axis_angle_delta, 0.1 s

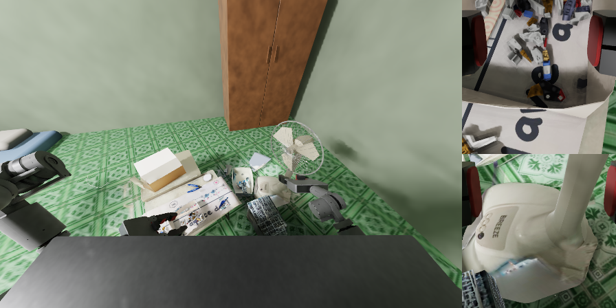R 693 -422 153, 73 -2 -68, -2 -100 2, 106. L 406 333 87, 47 -43 -77, -70 -71 -4, 94. Base. Camera 134 -1 952, 71 1 -70, 0 -100 -1

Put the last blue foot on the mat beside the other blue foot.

right position: 0.0 0.0 0.0
left position: 0.1 -0.2 -0.4; rotation: 0.35 -0.26 -0.90 0.4; gripper: 9.7
base: 0.0 0.0 0.0
